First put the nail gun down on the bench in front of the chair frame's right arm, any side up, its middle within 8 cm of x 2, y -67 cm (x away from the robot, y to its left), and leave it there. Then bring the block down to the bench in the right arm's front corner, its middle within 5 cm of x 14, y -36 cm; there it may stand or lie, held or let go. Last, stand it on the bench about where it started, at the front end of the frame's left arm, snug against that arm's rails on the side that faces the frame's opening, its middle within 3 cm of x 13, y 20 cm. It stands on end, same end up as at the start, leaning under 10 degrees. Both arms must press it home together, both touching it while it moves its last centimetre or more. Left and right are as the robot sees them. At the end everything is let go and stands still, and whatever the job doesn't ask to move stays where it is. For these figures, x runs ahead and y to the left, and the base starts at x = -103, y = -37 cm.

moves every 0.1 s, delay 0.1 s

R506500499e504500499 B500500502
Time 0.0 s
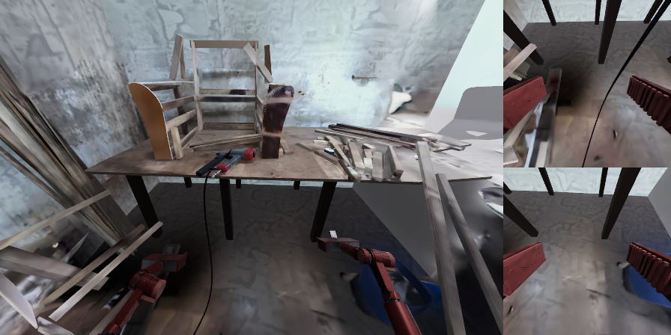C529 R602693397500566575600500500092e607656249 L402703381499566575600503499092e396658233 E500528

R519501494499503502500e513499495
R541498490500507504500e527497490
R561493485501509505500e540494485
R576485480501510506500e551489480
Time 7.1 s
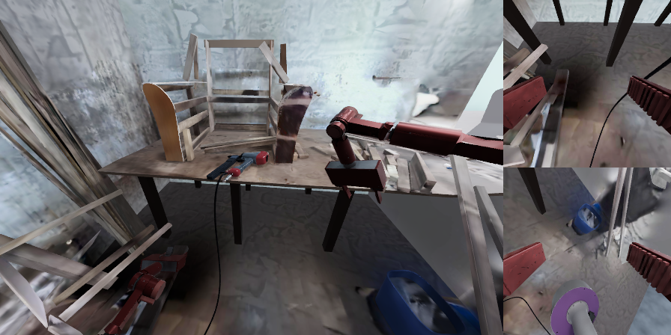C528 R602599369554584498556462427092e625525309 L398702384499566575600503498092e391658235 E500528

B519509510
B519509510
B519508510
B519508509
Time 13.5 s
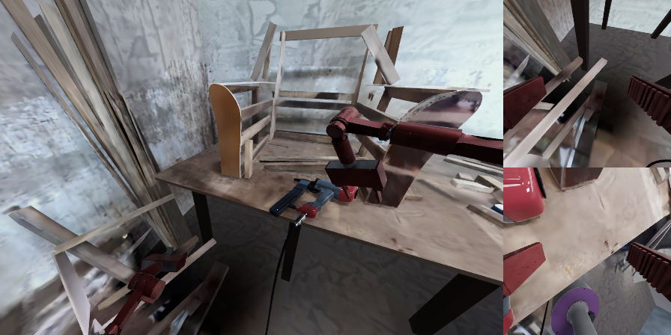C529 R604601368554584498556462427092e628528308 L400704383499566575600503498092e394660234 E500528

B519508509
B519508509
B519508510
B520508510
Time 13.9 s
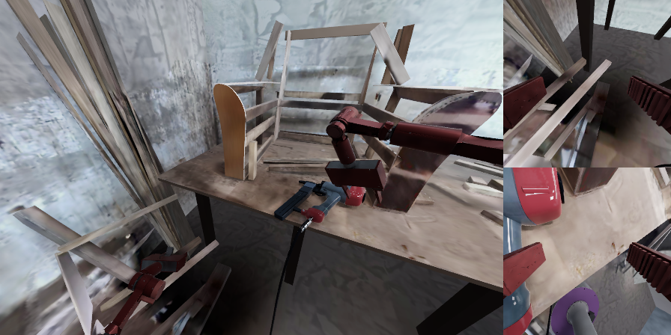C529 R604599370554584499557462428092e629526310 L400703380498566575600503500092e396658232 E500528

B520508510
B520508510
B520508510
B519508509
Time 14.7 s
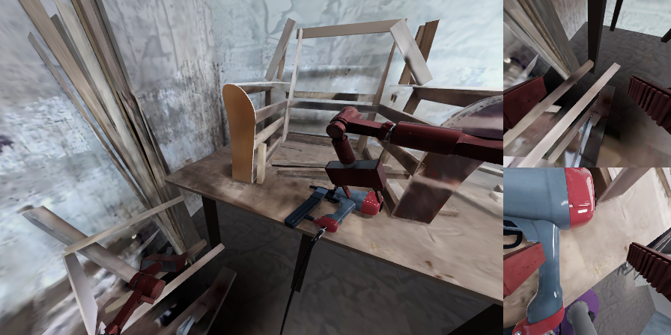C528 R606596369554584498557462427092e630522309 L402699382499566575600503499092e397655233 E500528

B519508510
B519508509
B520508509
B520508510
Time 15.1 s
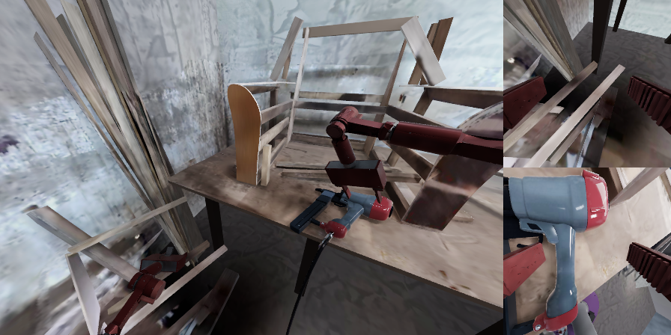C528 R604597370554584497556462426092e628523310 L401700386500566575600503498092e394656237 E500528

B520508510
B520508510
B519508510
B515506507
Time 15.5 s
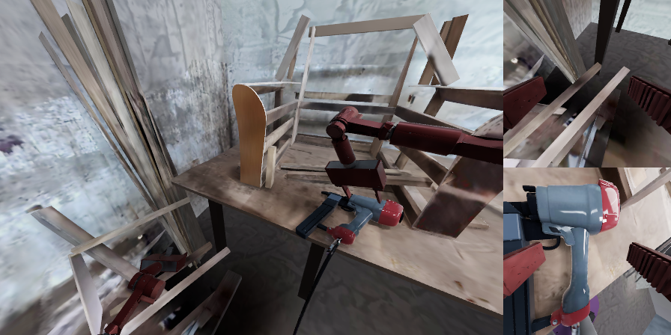C530 R607602370554584499558462428092e632529310 L403705379498566575600503501092e400661230 E500528

B510504504
B506502502
hold
hold
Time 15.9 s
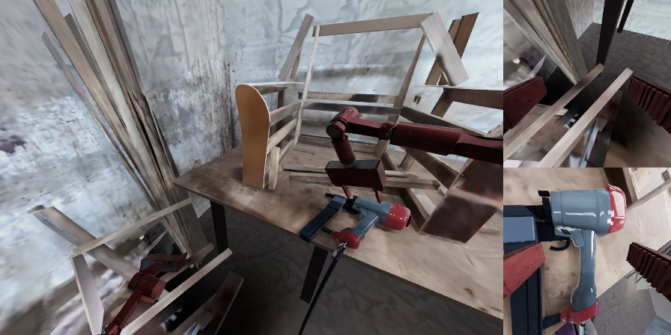C528 R605602369554584497556462426092e629528308 L401705384500566575600503498092e394661235 E497529

E320524
E320524
E364509
E435501
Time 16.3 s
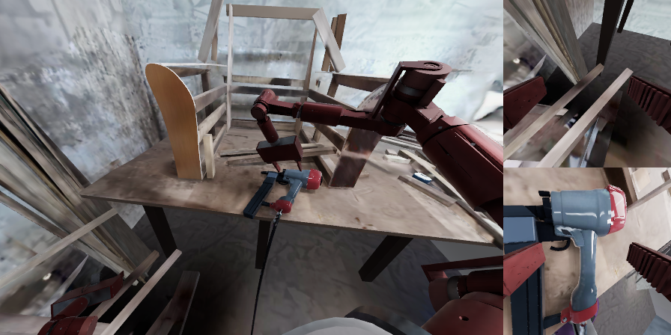C533 R547598399551584519580462455092e593525353 L354702332470566569593503538092e407658193 E476533

E484500
hold
hold
R502503500500500500477
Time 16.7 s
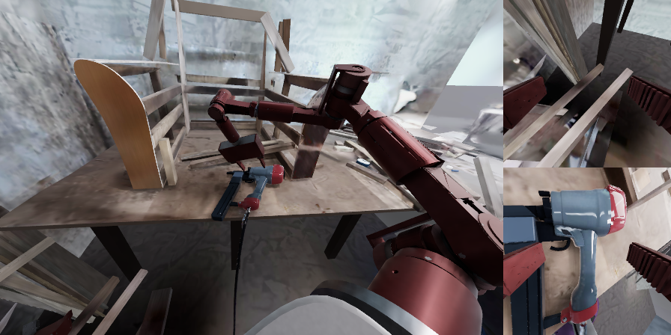C532 R509597406545584530589462474092e564524371 L336701297455566560582503558092e418657173 E464533

R504507500500500500477
R504508500500500500491
R504508501
R503507501
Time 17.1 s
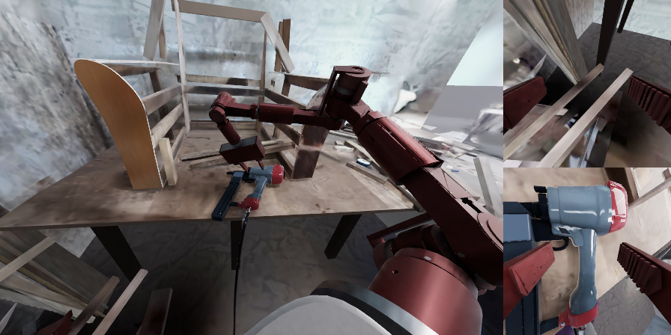C532 R510600406546584530588461474070e564525372 L336701297455566560582503558092e418657173 E464533

R503506500501501500500
R504507500
R504509501
R504508501
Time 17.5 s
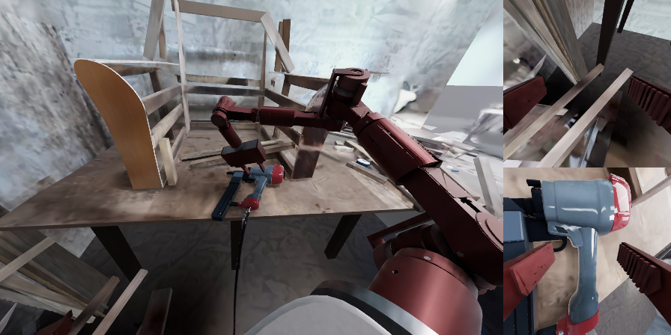C532 R511603406546584530588461473070e565526373 L336701297455566560582503558092e418657173 E464533

R504508500500501501500
R504508500
R504508501
R504508501
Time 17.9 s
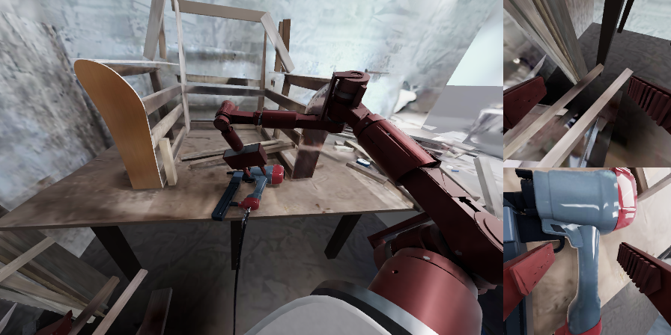C532 R513607406545584530588462472070e567528374 L336701297455566560582503558092e418657173 E464533

R504508501
R504507501
R504508502
R504508502
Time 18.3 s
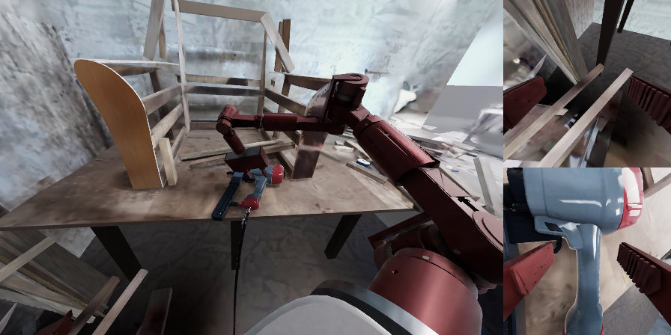C532 R514610406545584530588462472070e568529374 L336701297455566560582503558092e418657173 E464533

R504508502
R504507502
R504507502
R504506502
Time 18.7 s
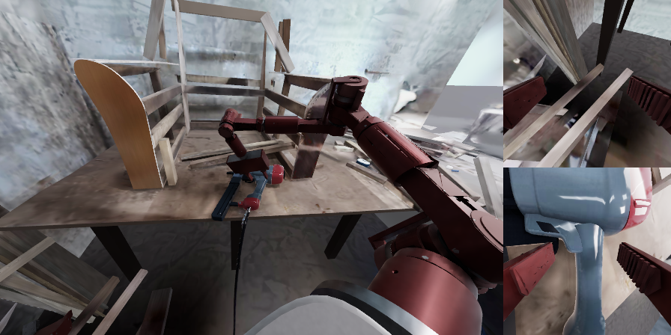C532 R516613407545584530588462472070e570530375 L336701297455566560582503558092e418657173 E464533

R504505502
R503505502
R502504501
R502504501
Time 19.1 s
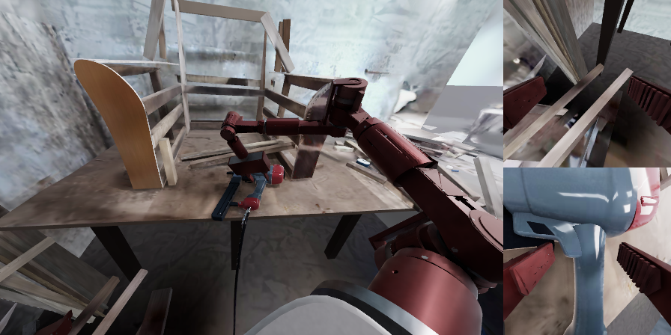C532 R517616408545584530588462472070e571531375 L336701297455566560582503558092e418657173 E464533

R502503501
R502503501
R502503501
R502503501
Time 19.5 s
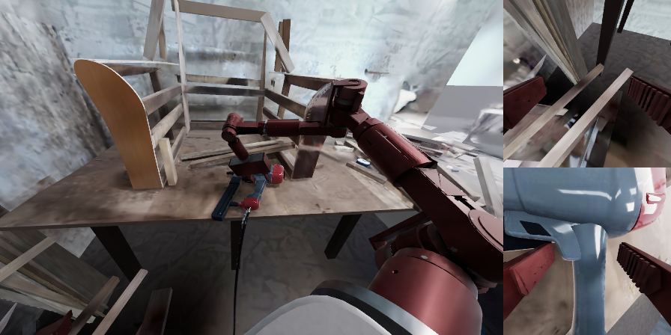C532 R518617409545584530588462472070e571532376 L336701297455566560582503558092e418657173 E464533

R502503501
R502503501
R502503502
R502503502
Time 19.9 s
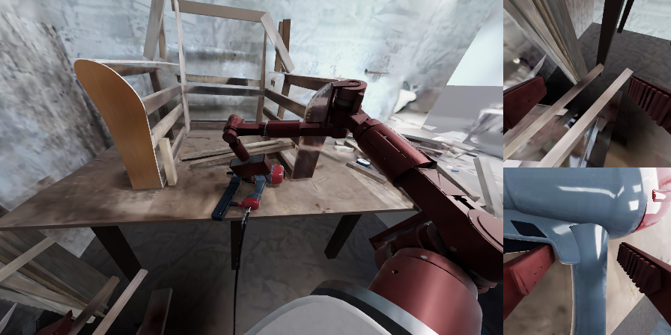C532 R519619409545584530588462472070e572532376 L336701297455566560582503558092e418657173 E464533

R502503501
R502503501
R502502501
hold
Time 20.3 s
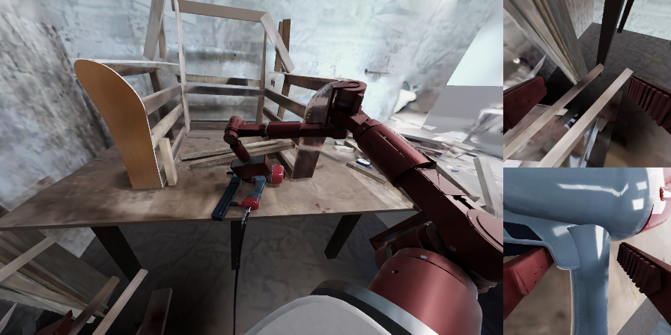C532 R520620410545584530588462472070e572533376 L336701297455566560582503558092e418657173 E464533

hold
hold
hold
R500500500500501500460
R500500500500501500460
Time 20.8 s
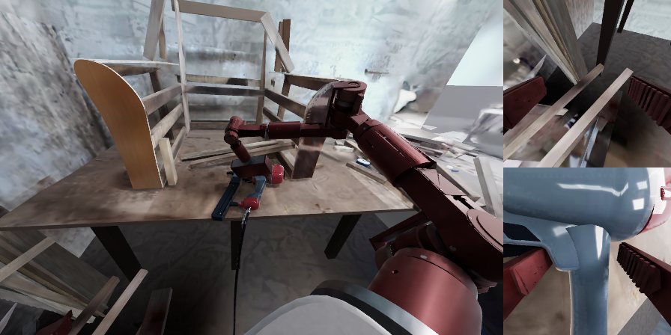C532 R520620410545584530588462472063e572533376 L336701297455566560582503558092e418657173 E464533

R500500500500500500460
R500500500500500500460
R500500500500500500460
hold
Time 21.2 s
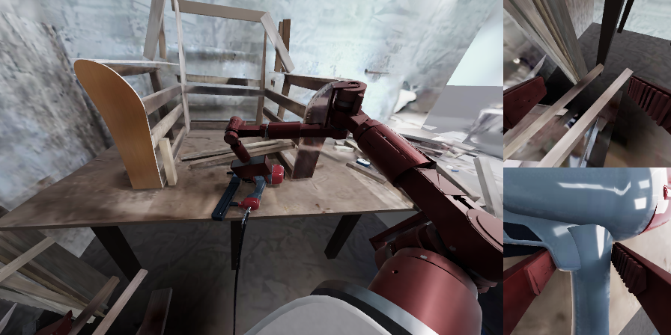C532 R520620410545584530588463472056e572533376 L336701297455566560582503558092e418657173 E464533

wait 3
R500496500
R499491501
R499488501
R500486501
R500486502
R500488502
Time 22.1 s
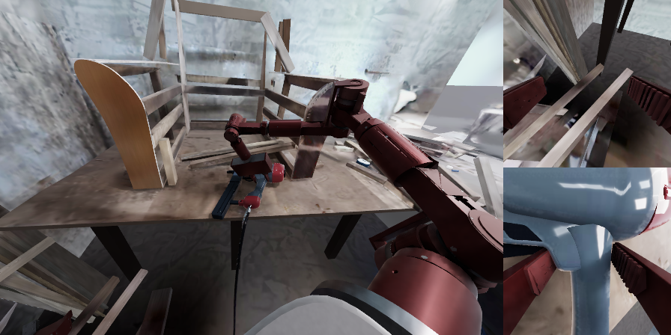C532 R520617410545584529588462472056e573532376 L336701297455566560582503558092e418657173 E464533

R500492502
R499496501
R500498500
R500498501
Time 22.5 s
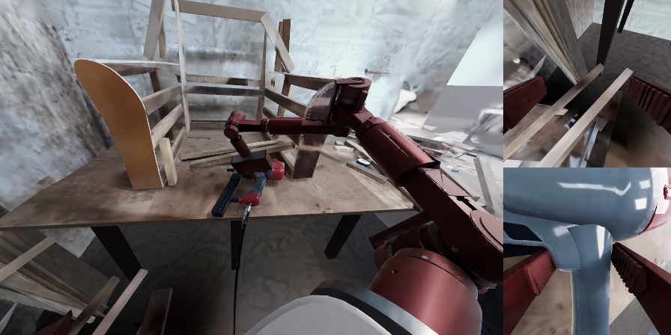C532 R520615410545584529588462472056e573531376 L336701297455566560582503558092e418657173 E464533

R500498501
R500498501
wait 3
R501499494
R503499489500498500490
R504499487
R505499487500498500490
R505500488
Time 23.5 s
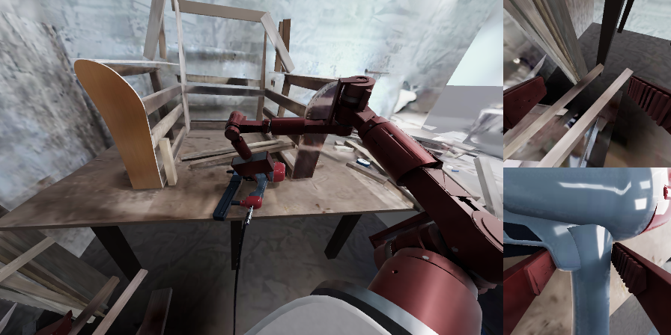C532 R521615406545584530589462475056e575530375 L336701297455566560582503558092e418657173 E464533

R505500488
R505499488500499500490
R505499487
R506499487
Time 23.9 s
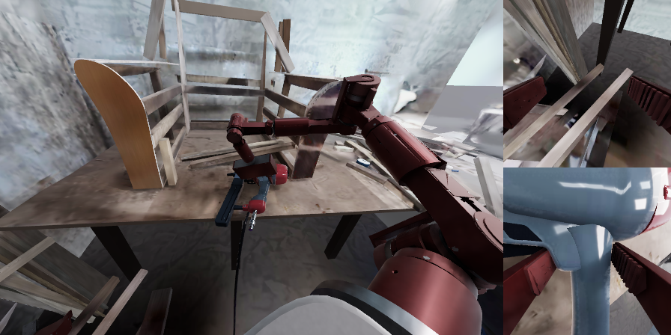C532 R523615400544584531589462477056e577529375 L336701297455566560582503558092e418657173 E464533

R506500488
R506500488
R507500489500502500490
R508499489
